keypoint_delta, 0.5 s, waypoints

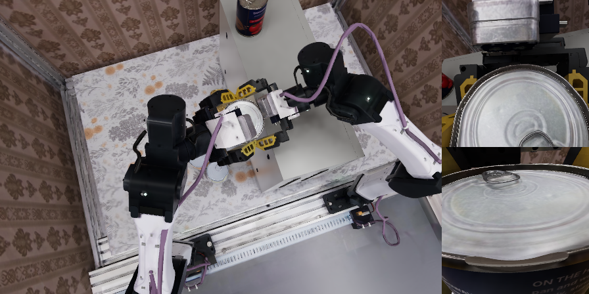R 56 582 204, -89 35 -28, -38 -26 89, 92. L 43 537 186, 79 40 47, 38 29 -88, 85. Camera 1006, 0 97 24, 100 0 0

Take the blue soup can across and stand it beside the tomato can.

R484513497497500505501503498 L500500500484488536516512464
